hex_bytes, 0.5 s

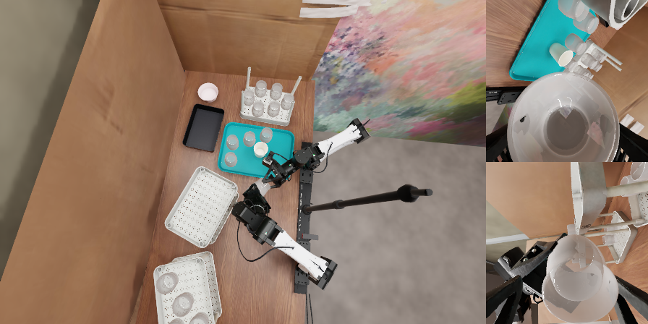R 94 995 181, -83 -1 -56, 7 99 -13, 82. L 64 1001 149, 9 63 77, -50 -64 58, 70. Camera 1310, 0 96 27, 100 0 0

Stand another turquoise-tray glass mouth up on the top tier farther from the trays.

81F82B5EA7B47F17C817C9878176A485F96A88A6B9
